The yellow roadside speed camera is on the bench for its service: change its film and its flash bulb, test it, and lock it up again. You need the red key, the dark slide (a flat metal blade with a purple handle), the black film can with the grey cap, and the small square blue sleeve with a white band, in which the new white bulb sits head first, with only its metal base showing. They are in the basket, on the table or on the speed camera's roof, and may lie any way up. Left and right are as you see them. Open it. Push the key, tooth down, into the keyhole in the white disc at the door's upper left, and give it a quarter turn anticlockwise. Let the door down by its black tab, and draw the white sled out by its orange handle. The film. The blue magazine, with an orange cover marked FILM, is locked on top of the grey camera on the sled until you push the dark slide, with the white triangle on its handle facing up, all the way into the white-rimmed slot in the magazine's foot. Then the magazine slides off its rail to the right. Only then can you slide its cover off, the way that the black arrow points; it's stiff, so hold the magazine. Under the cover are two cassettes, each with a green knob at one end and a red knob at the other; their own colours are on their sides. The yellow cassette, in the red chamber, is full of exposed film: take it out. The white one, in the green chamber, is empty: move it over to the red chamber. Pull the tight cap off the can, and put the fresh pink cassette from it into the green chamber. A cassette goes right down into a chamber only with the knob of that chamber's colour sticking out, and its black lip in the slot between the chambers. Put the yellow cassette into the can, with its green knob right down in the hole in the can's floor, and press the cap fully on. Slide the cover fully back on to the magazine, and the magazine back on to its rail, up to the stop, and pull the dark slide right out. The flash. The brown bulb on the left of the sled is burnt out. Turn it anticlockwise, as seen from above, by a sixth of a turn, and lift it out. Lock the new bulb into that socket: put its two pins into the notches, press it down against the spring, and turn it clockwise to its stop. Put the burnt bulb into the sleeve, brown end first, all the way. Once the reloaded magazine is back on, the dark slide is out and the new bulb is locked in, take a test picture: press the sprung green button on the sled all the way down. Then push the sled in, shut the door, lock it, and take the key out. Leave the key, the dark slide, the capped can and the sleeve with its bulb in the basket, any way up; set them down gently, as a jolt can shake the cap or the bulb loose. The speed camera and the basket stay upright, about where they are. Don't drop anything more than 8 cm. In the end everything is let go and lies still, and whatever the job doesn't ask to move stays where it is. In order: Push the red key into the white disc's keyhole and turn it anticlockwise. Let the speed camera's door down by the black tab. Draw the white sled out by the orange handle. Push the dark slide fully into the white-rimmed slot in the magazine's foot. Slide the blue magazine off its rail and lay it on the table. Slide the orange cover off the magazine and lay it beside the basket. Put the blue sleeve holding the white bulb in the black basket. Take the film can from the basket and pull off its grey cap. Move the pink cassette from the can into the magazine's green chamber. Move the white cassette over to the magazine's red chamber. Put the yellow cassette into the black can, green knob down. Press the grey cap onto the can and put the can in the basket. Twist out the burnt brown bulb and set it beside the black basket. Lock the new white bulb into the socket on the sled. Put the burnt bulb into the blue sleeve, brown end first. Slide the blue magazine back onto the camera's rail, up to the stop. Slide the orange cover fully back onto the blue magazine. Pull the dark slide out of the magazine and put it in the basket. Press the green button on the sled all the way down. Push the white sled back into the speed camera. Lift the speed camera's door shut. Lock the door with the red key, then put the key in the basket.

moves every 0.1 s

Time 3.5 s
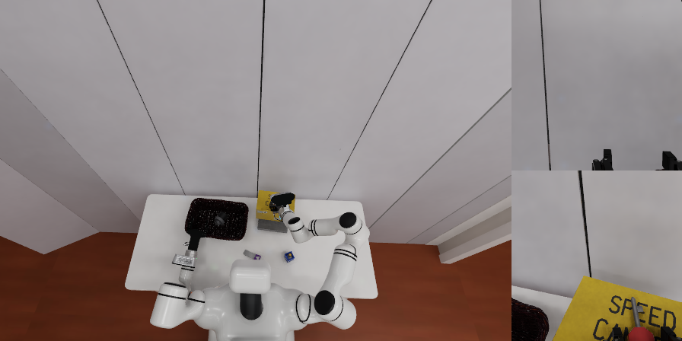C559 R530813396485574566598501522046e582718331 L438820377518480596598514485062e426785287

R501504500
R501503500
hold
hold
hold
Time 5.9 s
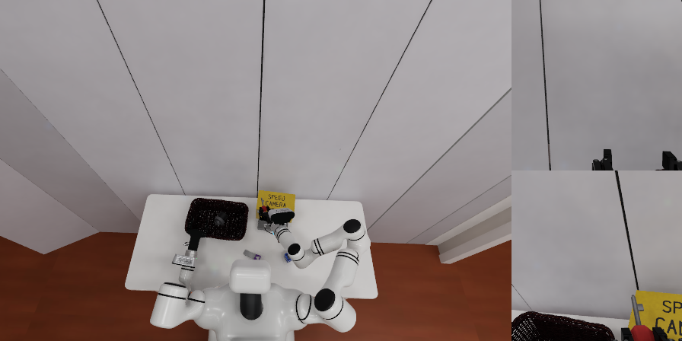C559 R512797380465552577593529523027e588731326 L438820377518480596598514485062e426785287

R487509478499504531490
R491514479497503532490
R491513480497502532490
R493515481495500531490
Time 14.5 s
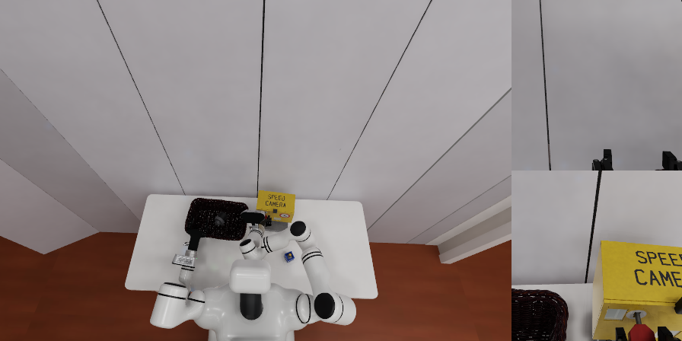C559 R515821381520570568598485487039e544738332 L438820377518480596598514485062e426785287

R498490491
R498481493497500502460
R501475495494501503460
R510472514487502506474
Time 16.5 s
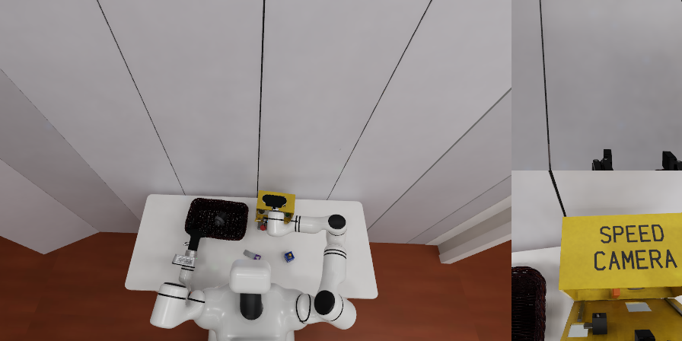C559 R526819373505593537599500486000e572730334 L438820377518480596598514485062e426785287

R498520471502499500500
R499524474503500499500
R498526475503500499500
R497528477502499500500
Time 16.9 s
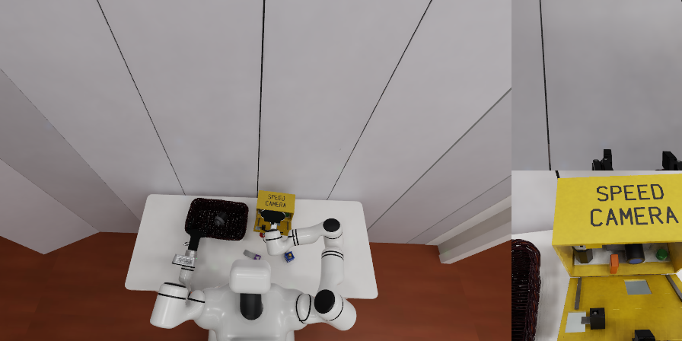C559 R525829363506591542599500486000e570738332 L438820377518480596598514485062e426785287

R497530480502499500500
R497531484503499500500
R497531487503499500500
R497525491
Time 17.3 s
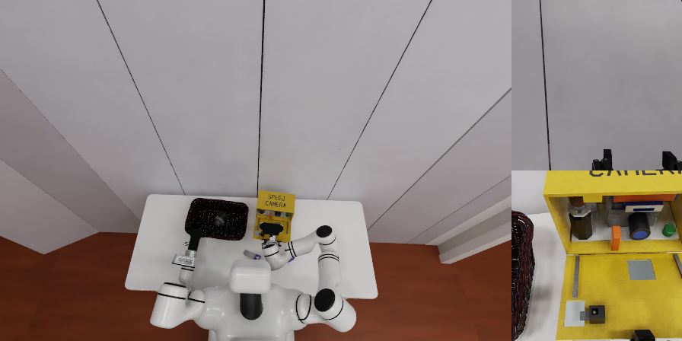C559 R524841358506589546599500487000e567747330 L438820377518480596598514485062e426785287

R498519494501500500500
R499510497
R499504498
hold
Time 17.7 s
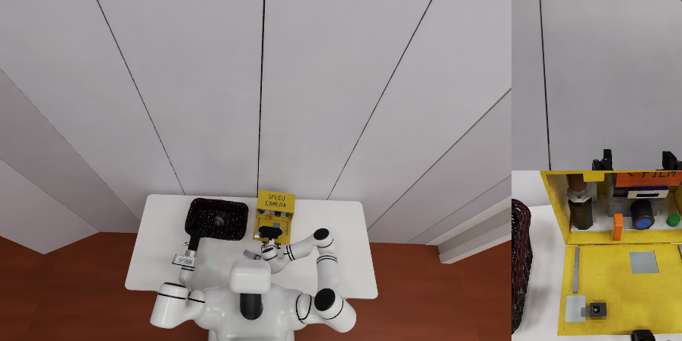C559 R524844357507588546599499487000e566750328 L438820377518480596598514485062e426785287

hold
hold
R499502499
R499504499
R500505499
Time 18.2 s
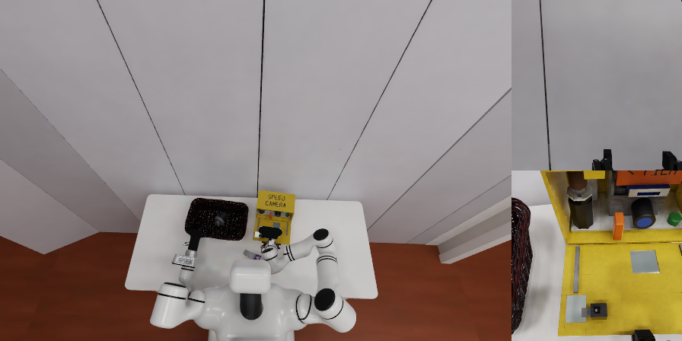C559 R524845357507588546599499487000e566750328 L438820377518480596598514485062e426785287

R500505499
R500505499
R500504499
R500500500
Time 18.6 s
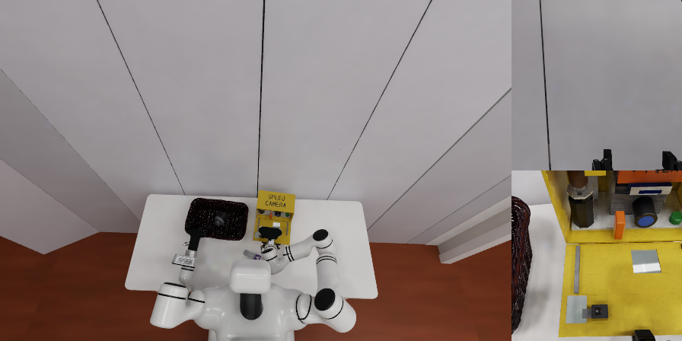C559 R523846357506588547599500487000e565751328 L438820377518480596598514485062e426785287

R500500500
hold
hold
hold
R500491502
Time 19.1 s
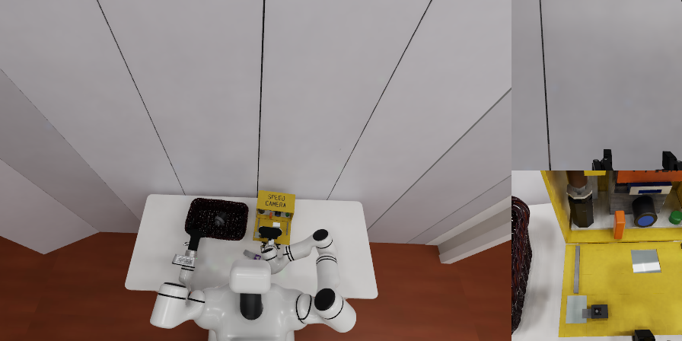C559 R523846357506588546599500487000e565751328 L438820377518480596598514485062e426785287

R500481505
R499477531501500500524
R500479553502500500524
R500480564502501500518
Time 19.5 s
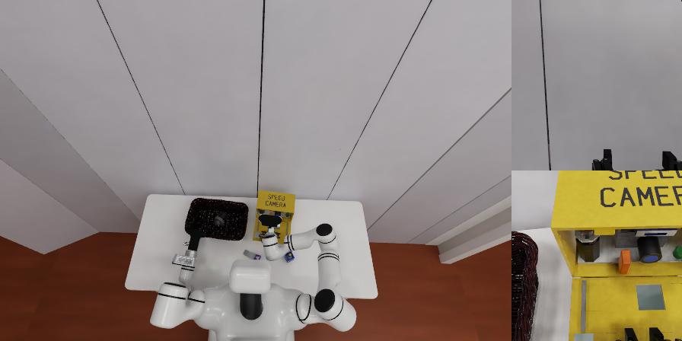C559 R523838371506588546599499488021e566744331 L438820377518480596598514485062e426785287

R498482562
R497491547
R498501532
R499512517
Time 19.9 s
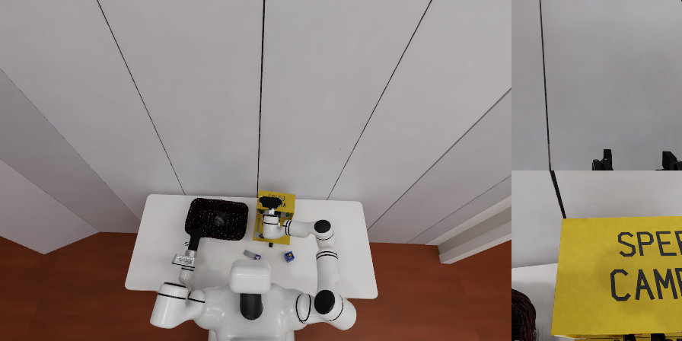C559 R524836388507588547599499487023e564740333 L438820377518480596598514485062e426785287

R498516511
R498512503
R499504499
R500500500500500500484
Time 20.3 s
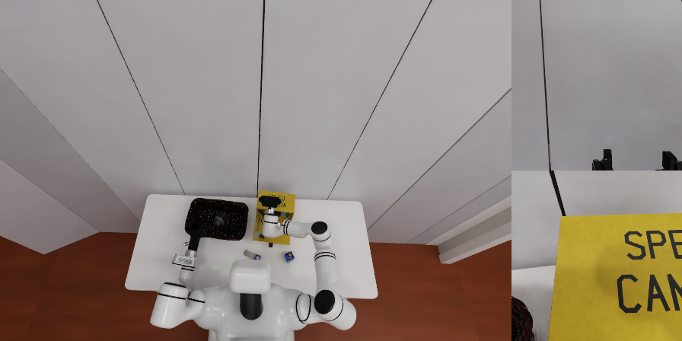C559 R524840390506588547599500487020e562742332 L438820377518480596598514485062e426785287

R500500500500500500484
R500500500500500500491
hold
hold
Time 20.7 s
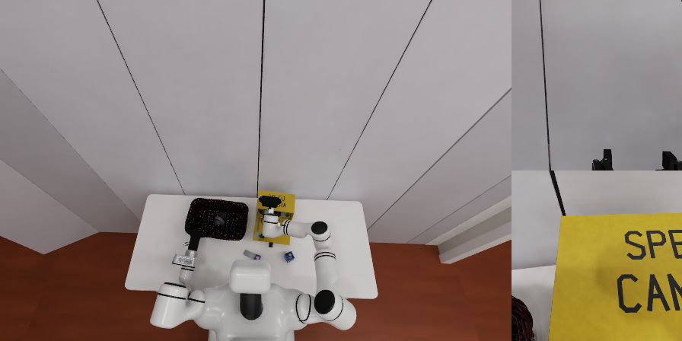C559 R524840390506588547599500487012e562742332 L438820377518480596598514485062e426785287

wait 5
R500500494
R499500489
R498500479
R498501473
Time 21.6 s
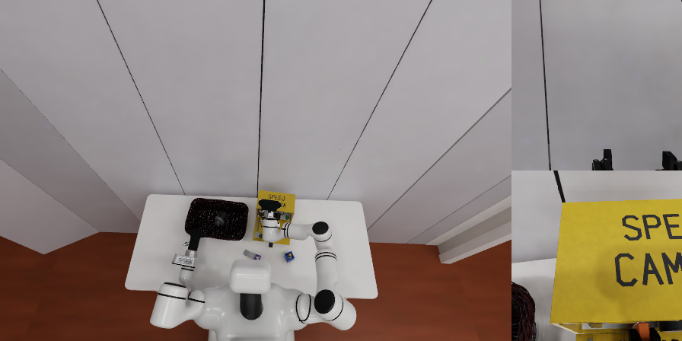C559 R523839385506588547599500487012e563743332 L438820377518480596598514485062e426785287

R498501471
R497501470
R497501470
R497501470
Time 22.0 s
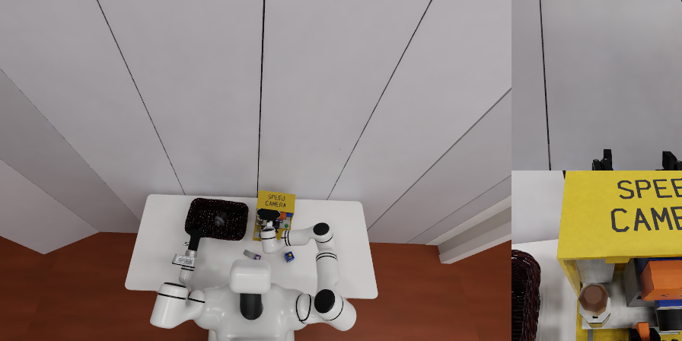C559 R522839374506588547599500486012e564744331 L438820377518480596598514485062e426785287

R498502473
R498502476
R498502481
R499502484
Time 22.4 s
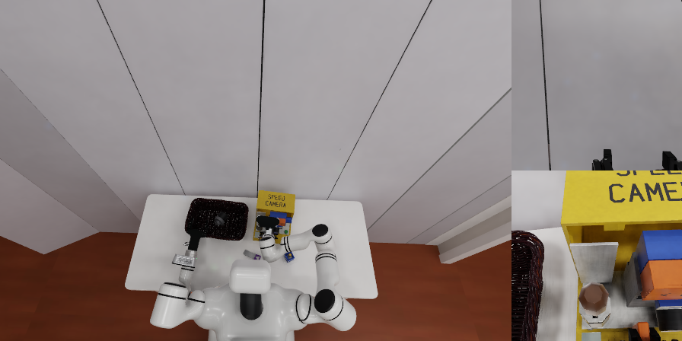C559 R521839367507588548599500487012e564745331 L438820377518480596598514485062e426785287

R499502489
R499502493
R500502495
R500502495
R500502495
R500502495
R500502495
R500502495
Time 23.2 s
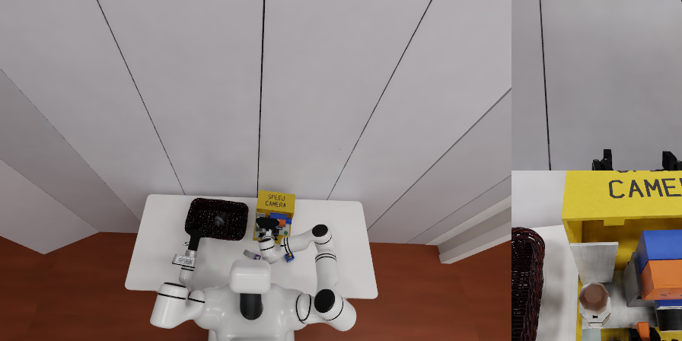C559 R521839366507588548599500487012e563746331 L438820377518480596598514485062e426785287

R500502495499500500514
R500502495499500500512
R500500499500500500509
R500499502
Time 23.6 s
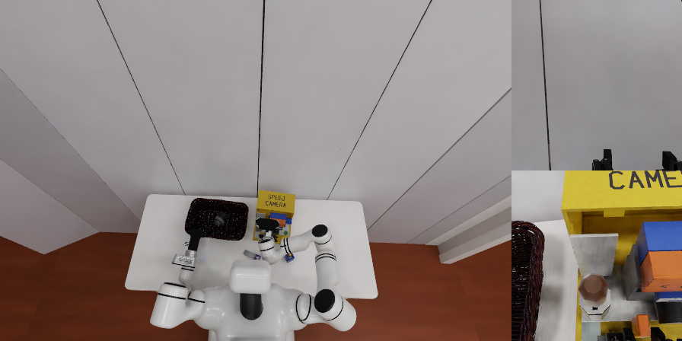C559 R520840364506588547599500487023e563746330 L438820377518480596598514485062e426785287

R500499502
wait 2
R500493498
R500487494
R498481491498494499524
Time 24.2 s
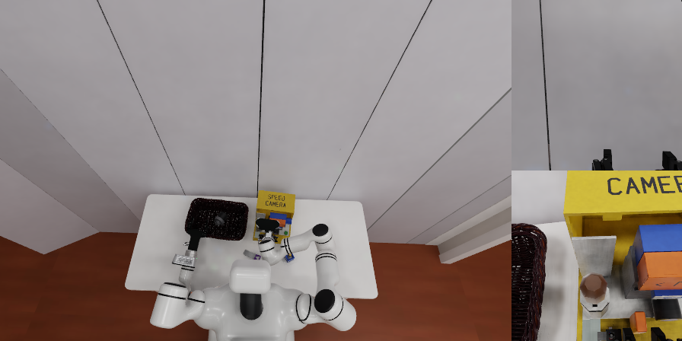C559 R520837362506589546599500488028e564744331 L438820377518480596598514485062e426785287

R498478490496488497524
R499481495494479496515
R499486497492471495500
R500490495493470496500
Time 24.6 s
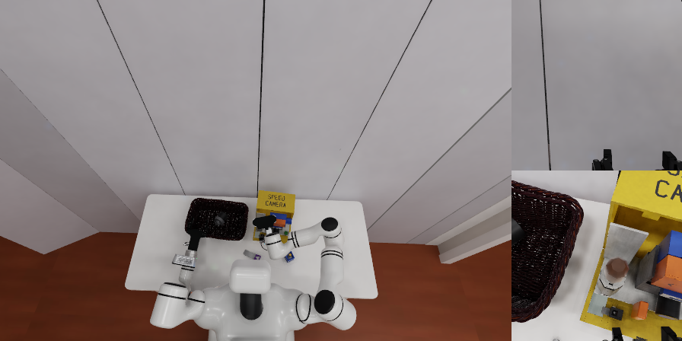C559 R519831359497593537597494524047e570734333 L438820377518480596598514485062e426785287

R498493492493470497500
R499504482493469498500
R498512476495469499500
R499522465495470500500
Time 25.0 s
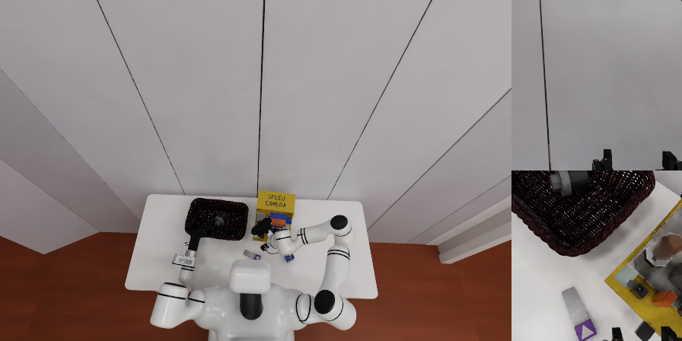C559 R518832352487596526578494562047e576728333 L438820377518480596598514485062e426785287

R496526462495471501500
R498523467496476502500
R496519473498480502500
R498512482499487502500
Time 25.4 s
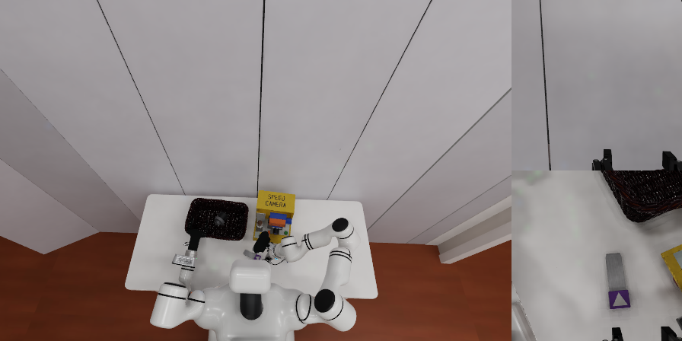C559 R517842339478596515550498587047e579731331 L438820377518480596598514485062e426785287

R497508487499492502500
R499503494499496501500
R499501497
hold
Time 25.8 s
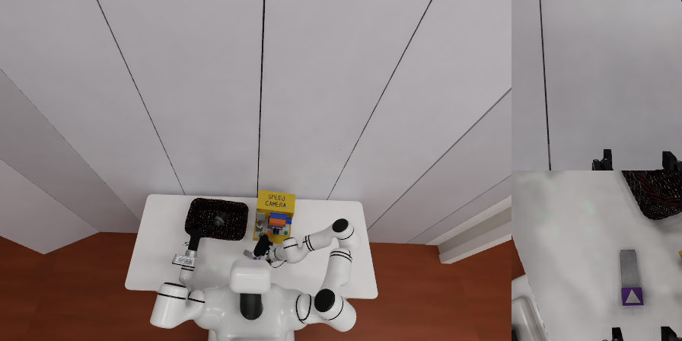C559 R516844336475596512544500590047e579733331 L438820377518480596598514485062e426785287

hold
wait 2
R491509505
R483518509
R478523508500500500500
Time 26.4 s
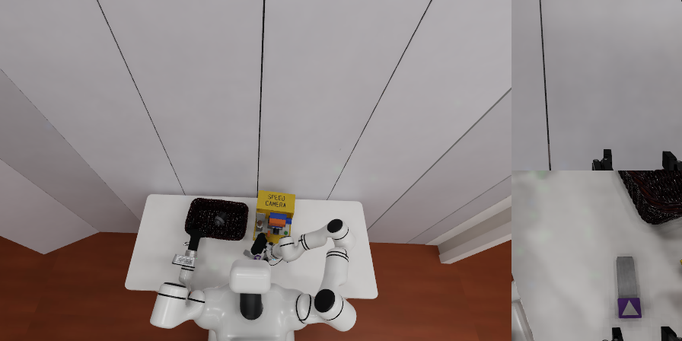C559 R513848339476596513544499590047e575736332 L438820377518480596598514485062e426785287

R477526506
R484524502
R490520498
R496512497
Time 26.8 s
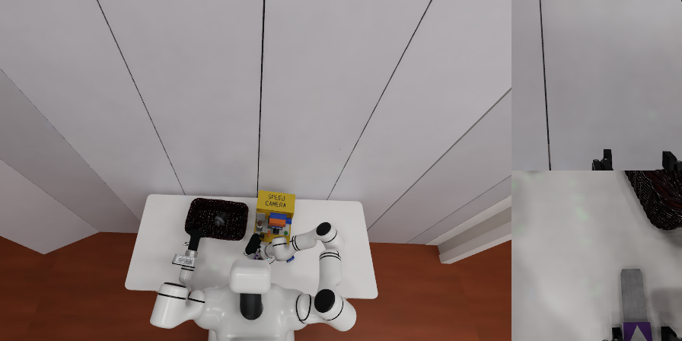C559 R507857342476596513544499590047e568742331 L438820377518480596598514485062e426785287

R498504497
R499500498
hold
hold
R500500499500500500460
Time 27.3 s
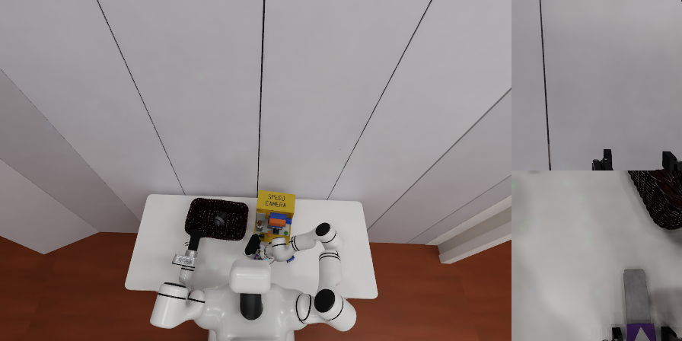C559 R507858341475596512544500590041e568743331 L438820377518480596598514485062e426785287

R500500499500500500460
R500500499500500500465
R500500500500501500471
R500500500500500500471
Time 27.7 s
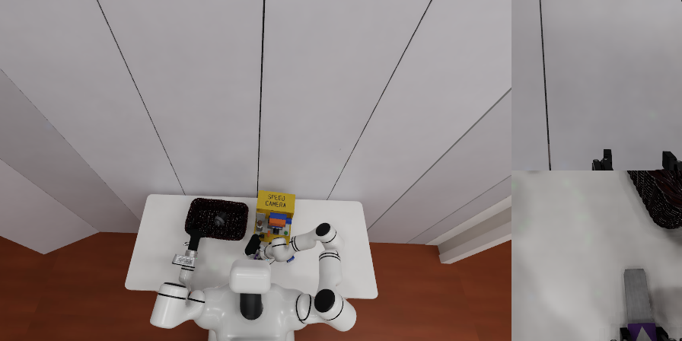C559 R507858341476596513544500590030e568743331 L438820377518480596598514485062e426785287

R500500500500500500471
R499500500
R500500500
hold
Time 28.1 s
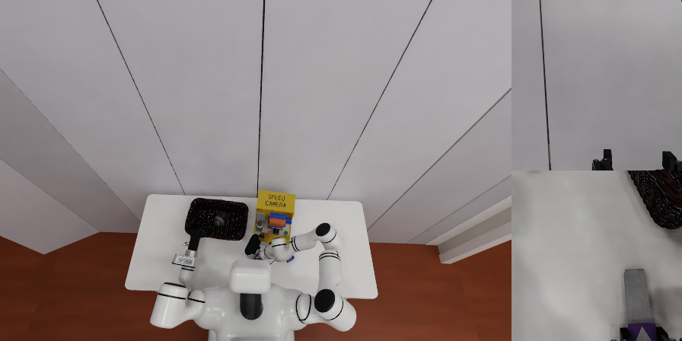C559 R507857341475596512544500590030e568743331 L438820377518480596598514485062e426785287

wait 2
R500494500
R500487500
R503477504500507499490
R508471505500515498490
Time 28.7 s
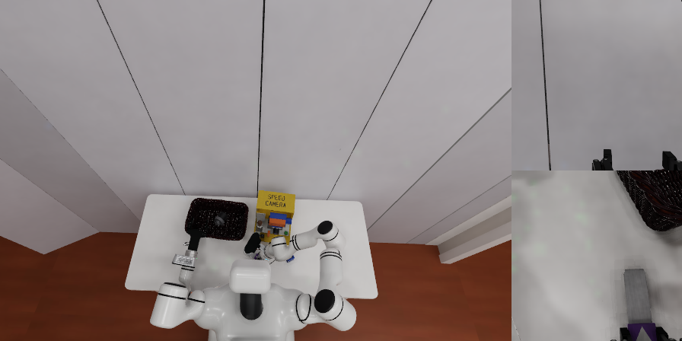C559 R507853340476596513548500587030e569740332 L438820377518480596598514485062e426785287

R513467507501524498490
R518465509501531497490
R521466509502533498490
R520468508503534499490
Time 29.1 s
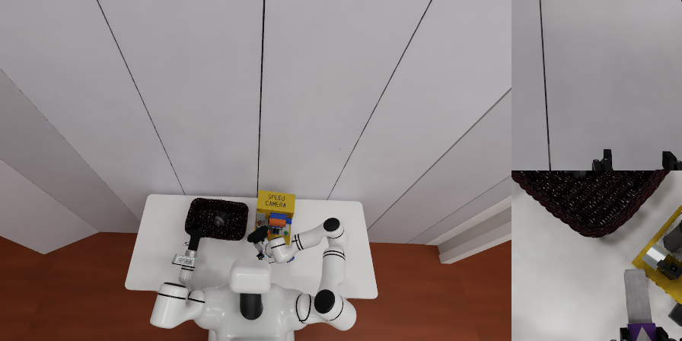C559 R514837342488597522585499552030e572735333 L438820377518480596598514485062e426785287

R521476510503534499490
R521483512504533500490
R523491511505533501490
R522498510506533502490
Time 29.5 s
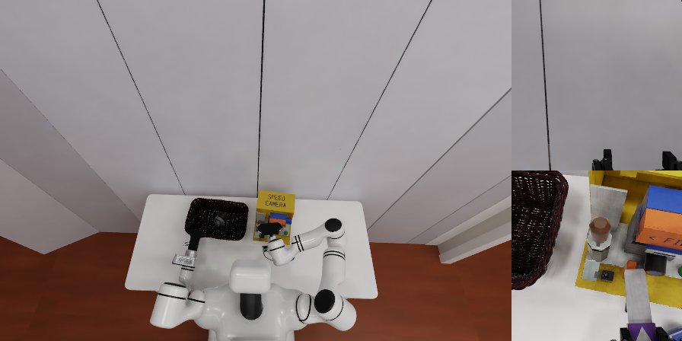C559 R524831347501595532600498503030e572736332 L438820377518480596598514485062e426785287

R515501511504522502490
R508501510502511501490
R504500508501506501490
R502500503
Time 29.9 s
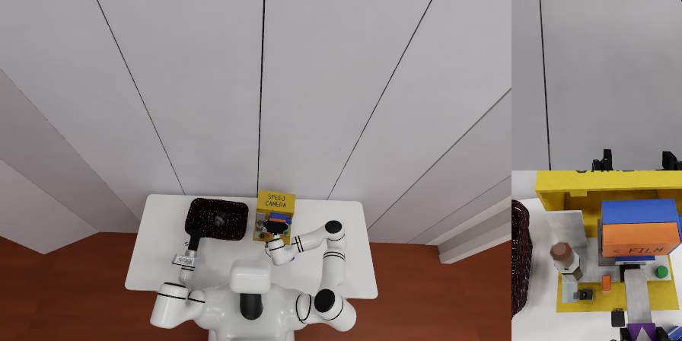C559 R527831350505594534599500487030e573738332 L438820377518480596598514485062e426785287

hold
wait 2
R500499502
R500499502
R500499504
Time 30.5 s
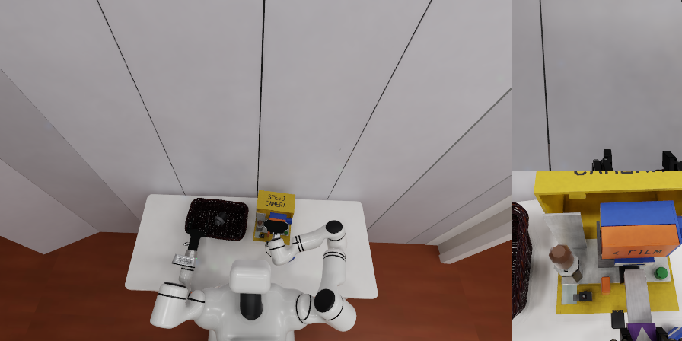C559 R527831350505594534599500486030e573738332 L438820377518480596598514485062e426785287

R500500506
R501500507
R501499506
R500499506
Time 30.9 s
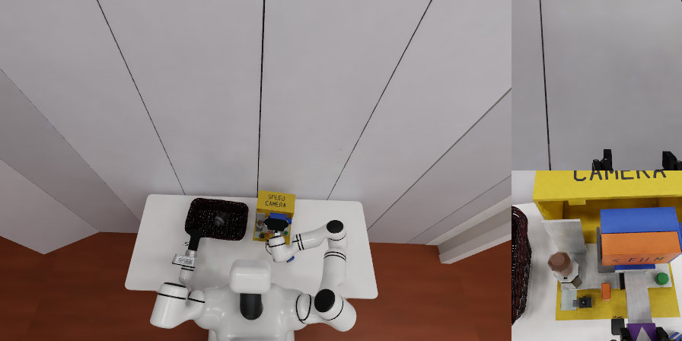C559 R528831353505594534599500486030e574738332 L438820377518480596598514485062e426785287

R500499506
R500499507
R500499507
R500499507
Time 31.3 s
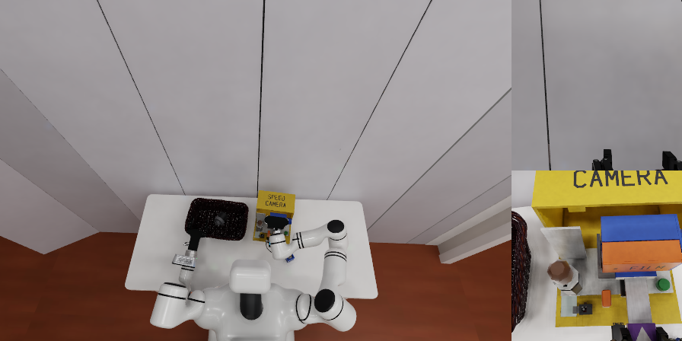C559 R528831355505594534599500486030e574737332 L438820377518480596598514485062e426785287

R500499507
R501499508
R501499507
R501499507
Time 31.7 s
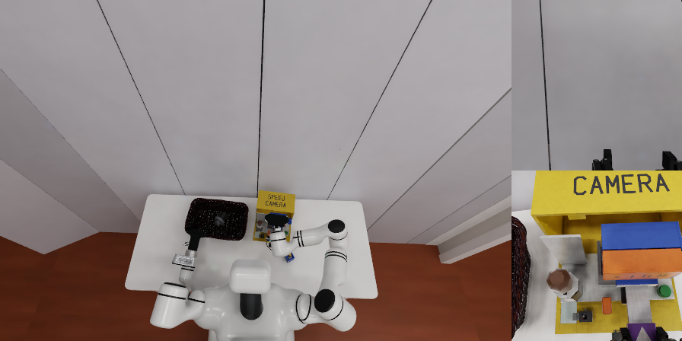C559 R528831357505594534599500486030e575737332 L438820377518480596598514485062e426785287

R500499508
R500499507
R500499507
R500499508
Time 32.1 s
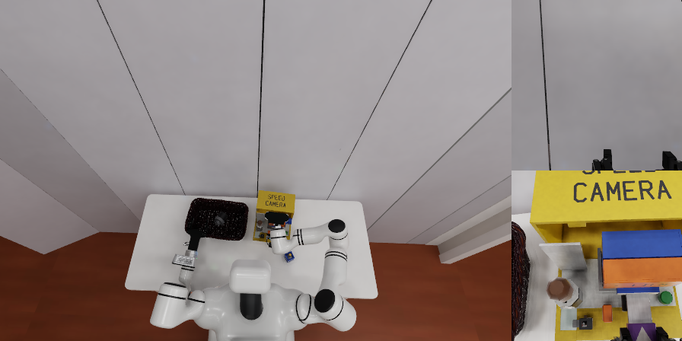C559 R529831360505594534599500486030e575736332 L438820377518480596598514485062e426785287

R501499507
R501499507
R501499508
R500499508
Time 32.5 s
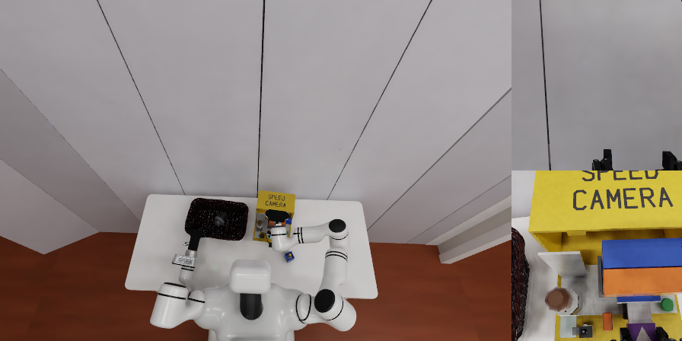C559 R529831362505594534599500486030e575736332 L438820377518480596598514485062e426785287

R500499506
R500499505
R500499505
R500499506
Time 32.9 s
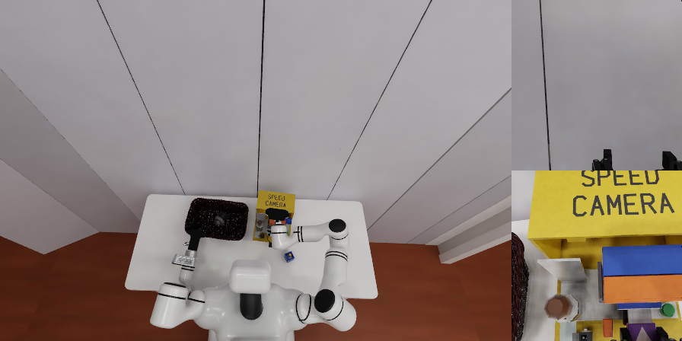C559 R529831364505594534599500486030e575735332 L438820377518480596598514485062e426785287

R500499504
R500499503
R500499503
R500499503
R500499503
R500499503
R500499503
R500499503
R500499503502500500514
R500499503502500500513
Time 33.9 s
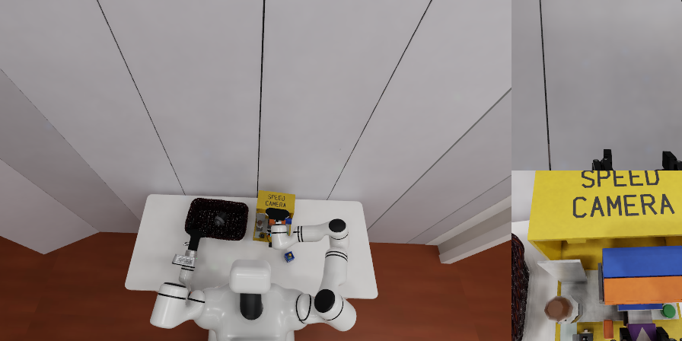C559 R529831364505594534599500486035e575735332 L438820377518480596598514485062e426785287

R500499503501500499511
hold
hold
hold
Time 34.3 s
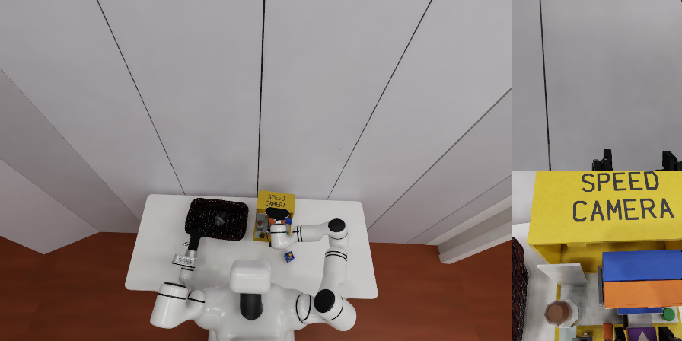C559 R529831365505594535599500486041e575735332 L438820377518480596598514485062e426785287

hold
R500492497
R500483495
R503482497507505504500
R507485498512509508500
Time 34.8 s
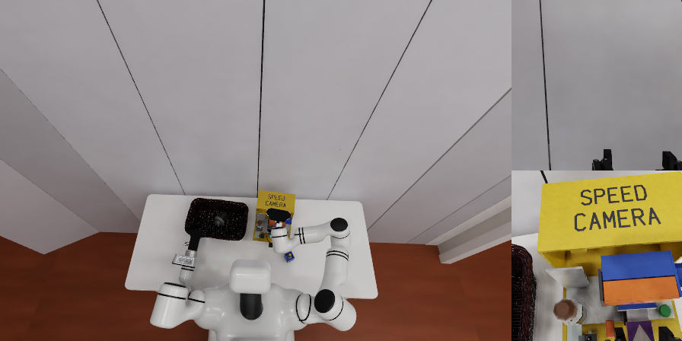C559 R529825363503591541598505481041e577735331 L438820377518480596598514485062e426785287

R511493497515512512500
R513497500518515516500
R513501497518514518500
R511502497517513520500
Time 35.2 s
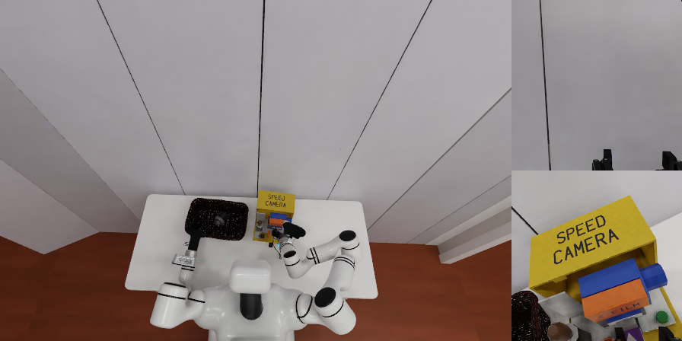C559 R533823363495579561590530468041e586744324 L438820377518480596598514485062e426785287

R511501497517512522500
R512501496516511522500
R512501496515510523500
R512501497515509524500
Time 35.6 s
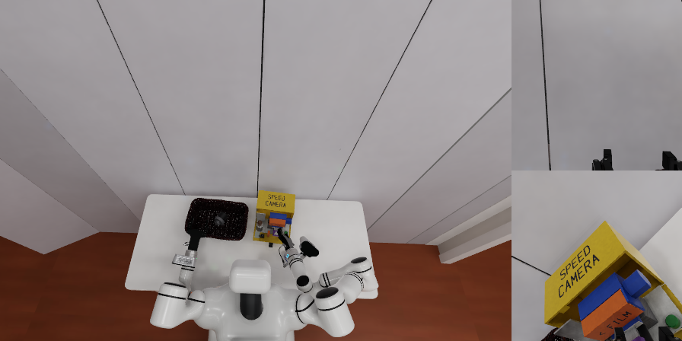C559 R537822362483553583564570468041e599759303 L438820377518480596598514485062e426785287

R514502496515507524500
R514502495514506523500
R512502502513504524500
R509502509514502525500
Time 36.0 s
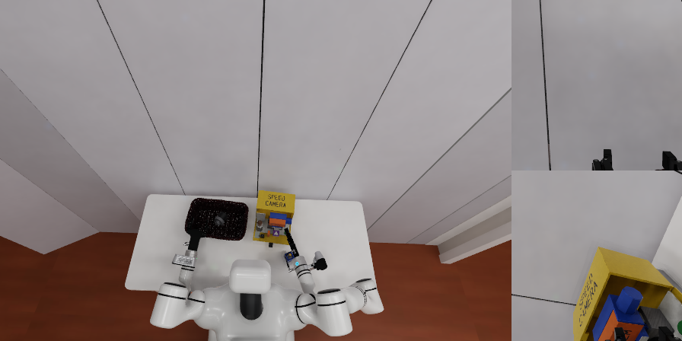C559 R543822364476525594529594483041e600766288 L438820377518480596598514485062e426785287

R509503520514500523500
R507503527513498523500
R501501528509498516500
R493499524506498508500
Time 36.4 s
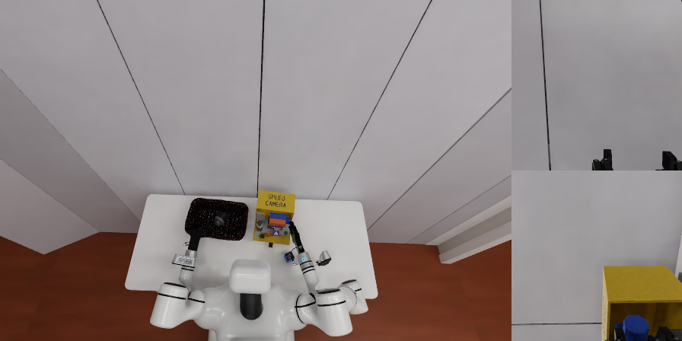C559 R546824374471502596502600498041e590773289 L438820377518480596598514485062e426785287

R491498521503499503500
R491499519
R495500511
R499500504
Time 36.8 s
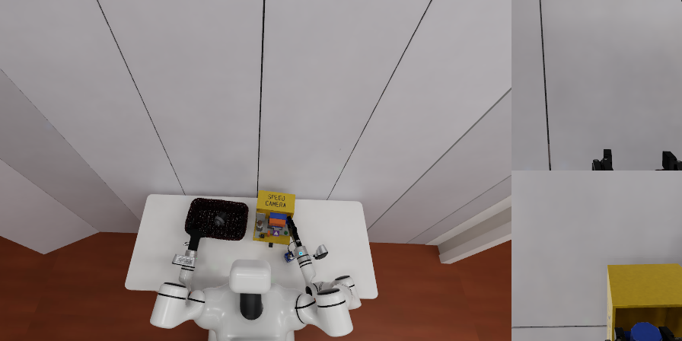C559 R544823380471500596500600500041e586774292 L438820377518480596598514485062e426785287

R501501501500500500460
R501501501500500500460
R500500500500500500471
R500500500500500500473
